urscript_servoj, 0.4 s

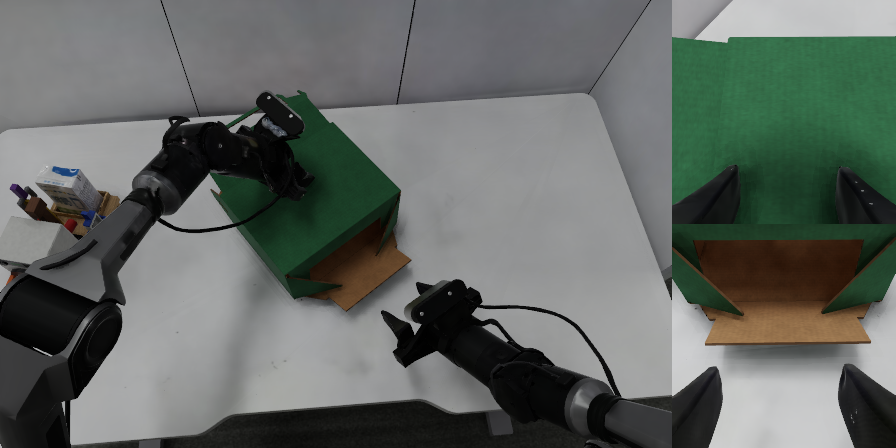R joints 37 78 -15 5 -22 -6, 249 -128 105, 67 47 -58, 58 -81 0, 60. L joints -21 121 -100 -25 43 45, 468 26 145, 35 -49 -80, -81 -58 -1, 50. Camera 12 -15 845, 45 -2 -89, -5 -100 0
servoj([0.6410, 1.3585, -0.2705, 0.0950, -0.3754, -0.1060]) # right
rq_move(100) # right
servoj([-0.3713, 2.1133, -1.7426, -0.4430, 0.7438, 0.7800]) # left
rq_move(128) # left

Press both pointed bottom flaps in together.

rq_move(102) # right
servoj([-0.3683, 2.1254, -1.7498, -0.4400, 0.7604, 0.7772]) # left
rq_move(127) # left
